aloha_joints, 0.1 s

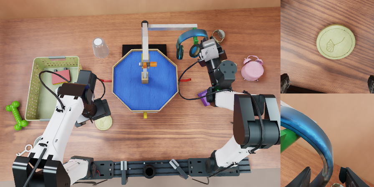R joints -1 106 39 67 -8 -29, 483 -243 187, 99 11 0, 10 -87 49, 40. L joints -8 80 55 -70 3 -27, 200 216 105, -9 -3 -100, 34 -94 0, 89. Camera 33 31 895, 32 0 -95, -2 -100 -1
[-0.143, 1.401, 0.965, -1.219, 0.047, -0.476, 0.95, -0.020, 1.857, 0.675, 1.174, -0.143, -0.501, 0.42]

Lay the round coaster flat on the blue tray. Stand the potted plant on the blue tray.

[-0.002, 1.302, 0.938, -1.314, 0.087, -0.506, 0.96, -0.041, 1.678, 0.526, 1.160, -0.171, -0.501, 0.42]
